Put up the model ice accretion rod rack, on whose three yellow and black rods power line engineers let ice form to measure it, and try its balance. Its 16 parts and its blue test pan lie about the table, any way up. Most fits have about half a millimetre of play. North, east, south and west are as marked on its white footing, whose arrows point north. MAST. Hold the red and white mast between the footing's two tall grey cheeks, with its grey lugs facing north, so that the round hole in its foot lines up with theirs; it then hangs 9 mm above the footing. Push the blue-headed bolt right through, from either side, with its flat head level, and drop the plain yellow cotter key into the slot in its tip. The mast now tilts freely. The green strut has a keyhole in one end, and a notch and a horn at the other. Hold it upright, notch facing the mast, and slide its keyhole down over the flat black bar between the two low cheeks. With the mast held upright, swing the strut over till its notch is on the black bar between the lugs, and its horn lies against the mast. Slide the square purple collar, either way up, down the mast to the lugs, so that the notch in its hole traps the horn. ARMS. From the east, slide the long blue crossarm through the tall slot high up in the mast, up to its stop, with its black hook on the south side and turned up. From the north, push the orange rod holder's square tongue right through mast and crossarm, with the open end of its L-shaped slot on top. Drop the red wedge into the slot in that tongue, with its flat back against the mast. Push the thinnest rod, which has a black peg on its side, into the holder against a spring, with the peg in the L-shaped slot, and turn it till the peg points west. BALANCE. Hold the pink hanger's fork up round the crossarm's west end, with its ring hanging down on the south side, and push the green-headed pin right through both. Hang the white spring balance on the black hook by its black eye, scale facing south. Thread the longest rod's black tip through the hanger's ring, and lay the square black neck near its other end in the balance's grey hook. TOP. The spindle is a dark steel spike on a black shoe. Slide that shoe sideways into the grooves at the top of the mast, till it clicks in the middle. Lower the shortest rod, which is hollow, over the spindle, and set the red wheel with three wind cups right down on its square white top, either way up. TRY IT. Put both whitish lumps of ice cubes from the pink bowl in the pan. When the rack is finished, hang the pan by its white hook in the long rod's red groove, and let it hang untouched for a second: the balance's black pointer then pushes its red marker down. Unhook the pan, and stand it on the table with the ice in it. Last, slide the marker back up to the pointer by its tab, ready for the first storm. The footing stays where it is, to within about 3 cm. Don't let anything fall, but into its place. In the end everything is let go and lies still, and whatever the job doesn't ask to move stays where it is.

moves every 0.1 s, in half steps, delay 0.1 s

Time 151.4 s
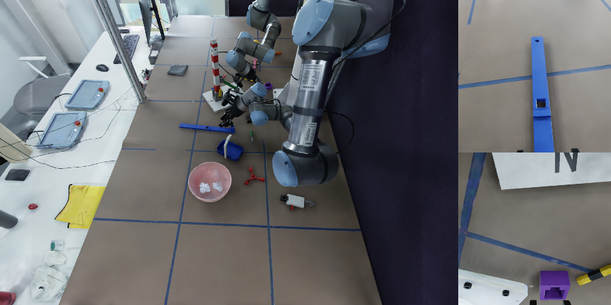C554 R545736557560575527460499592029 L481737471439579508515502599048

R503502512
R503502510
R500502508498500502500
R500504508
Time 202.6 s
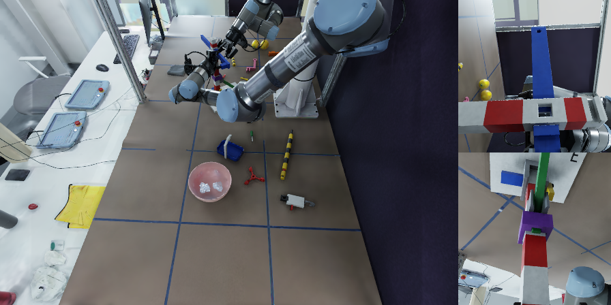C554 R478681535441564451564500423059 L480666527541501591500400501026

L498500504
hold
hold
hold
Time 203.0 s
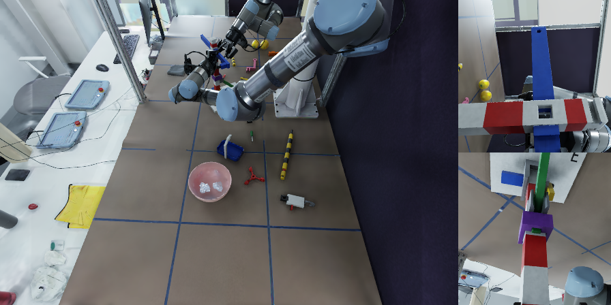C554 R478681535441564451564500423060 L479666527541501591500400501026

R502498504
R503494510
R503494510
R511484519
R517474527
R522470529
R522468529
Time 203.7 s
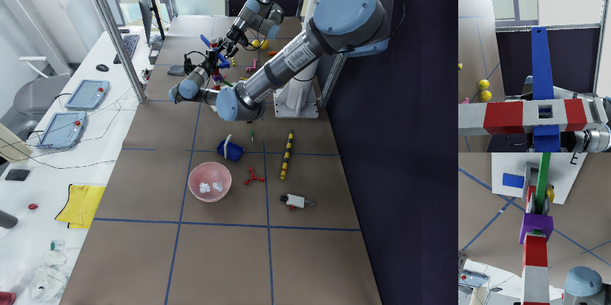C554 R479679537441564451564500423060 L479666528541501591500400501026

R517476521
R511484513
R506492508
R504496504
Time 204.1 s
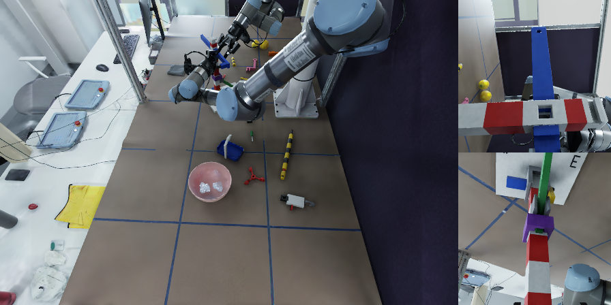C554 R481676540441564451564500423060 L479666528541501591500400501026

hold
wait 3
R504512508502500498500
R520550533505500488500
R542602572511502475500
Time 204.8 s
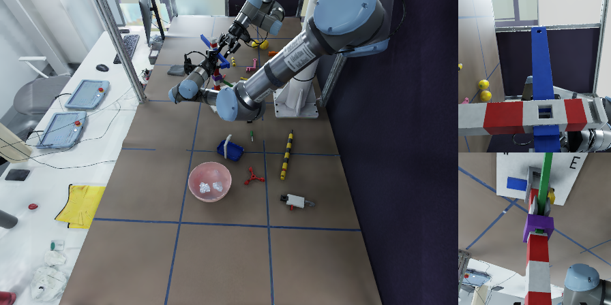C554 R482676540441565451564500423060 L479666528540501591500400501026

R575662624516504459500
R612716680523508443500
R596680657519508451500
R629700702523514441500
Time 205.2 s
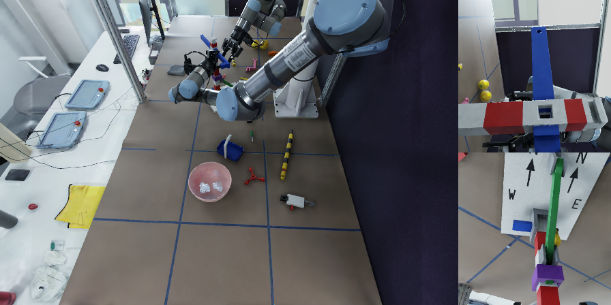C554 R489693553451575456563496422060 L479666528540501591500400501026

R600644653518510455500
R637664705523516443500
R609620661518514457500
R650640720525520443500
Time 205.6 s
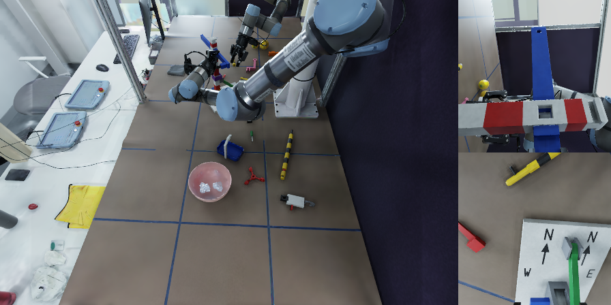C554 R503714574467588466557490418060 L479666528540501591500400501026

R619602672520516455500
R664612732527524443500
R630580679522520455500
R670578731529528442500
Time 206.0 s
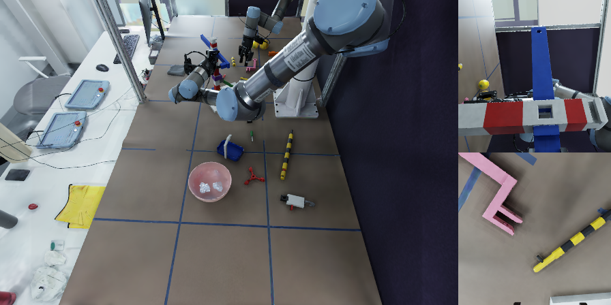C554 R519728598484596476548486413060 L479666528540501591500400501026

R634554679522522457500
R670546721527530446500
R631530669522524459500
R661518704528530452500
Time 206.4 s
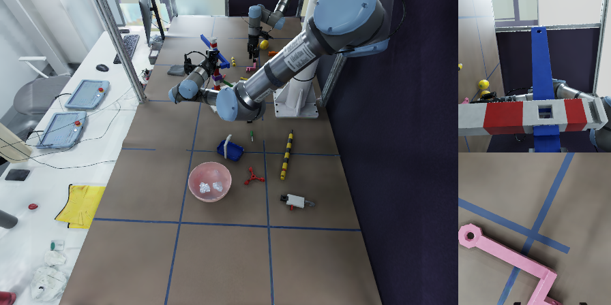C554 R537736623503599487536487407060 L479666528540501591500400501026

R676500717531534448500
R643496677526528459500
R647482674526530459500
R630474651524528463500
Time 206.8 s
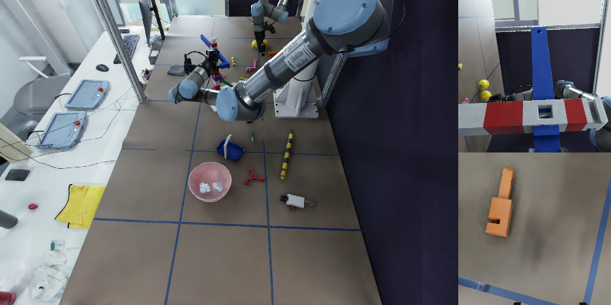C554 R556738646521598497522493403060 L479666528540501591500400501026

R607474623519522471500
R575480584513516479500
R547486552507510488500
R525492527504506494500
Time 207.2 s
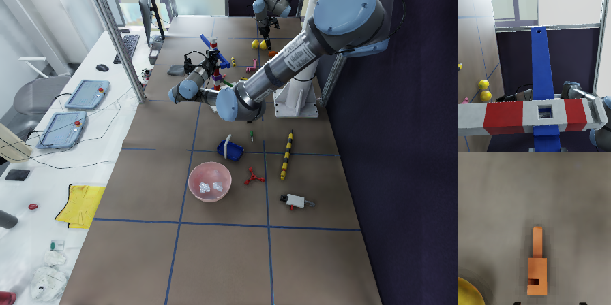C554 R569735662533594503512499401060 L479666528540501591500400501026

R513496511
R506498506
hold
hold
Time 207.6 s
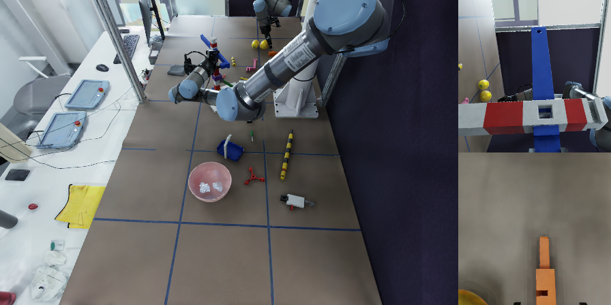C554 R571734664535594503510500400060 L479666528540501591500400501026

hold
hold
hold
L502500500500500500531
L502500500500500500531
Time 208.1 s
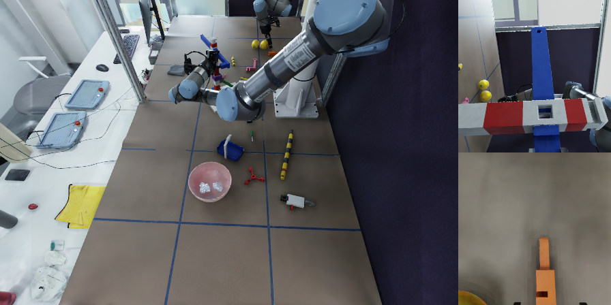C554 R572734664535594503510500400060 L479666528540501591500400501026

L502500500500500500531
L500500500500500500531
L500502498500500500523
L500502498500500500508
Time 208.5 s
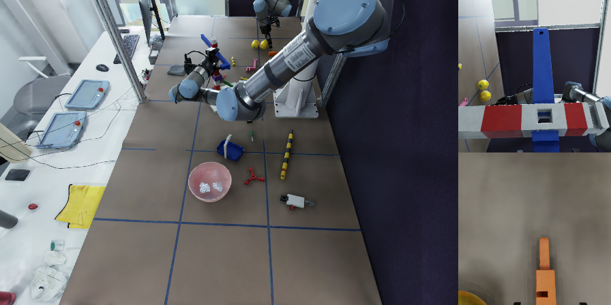C554 R572734664535594503510500400060 L480666528540501591500400501053

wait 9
L495500490
L491500478500500498500
L484500469
L482504465495498484500
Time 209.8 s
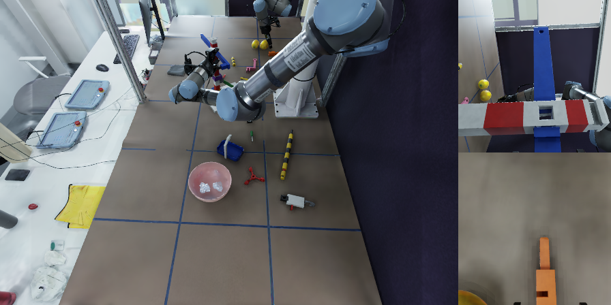C554 R572734664535594503510500400060 L479666527541501591500400501057

L480508467492494470500
L485514477488492457500
L487516489485490447500
L492518496485490441500
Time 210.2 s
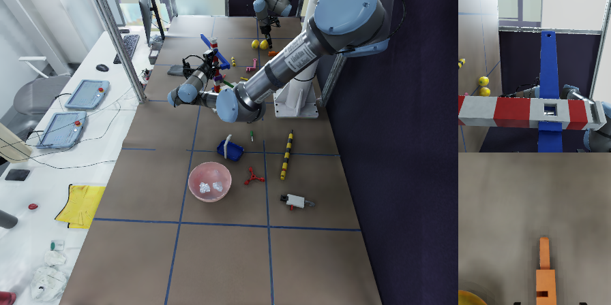C554 R572734664535594503510500400060 L478667523539499592490401504057

L496522502483490437500
L498524506483488435500
L498524506482488433500
L500522508482488433500
